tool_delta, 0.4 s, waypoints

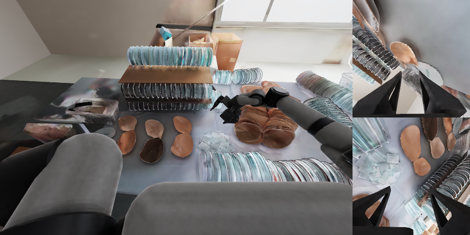R 212 472 478, -47 86 18, -70 -49 51, 89. L -341 621 354, 14 63 77, -65 64 -40, 39. Base. Camera 699, 0 71 70, 100 0 0

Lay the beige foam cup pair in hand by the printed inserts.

done
